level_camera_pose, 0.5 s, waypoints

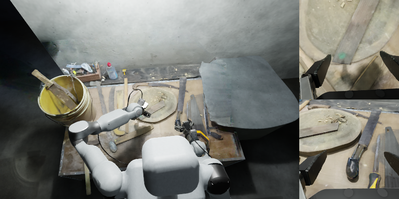R 229 1297 500, -17 55 82, 97 -3 22, 100. L -56 1314 573, 16 93 33, 88 2 -48, 86. Camera 1454, -1 88 47, 100 1 0
R557824375483555582597497522100 L486829393516593533588502452086

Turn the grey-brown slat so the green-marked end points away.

L499838407512599510562500422086
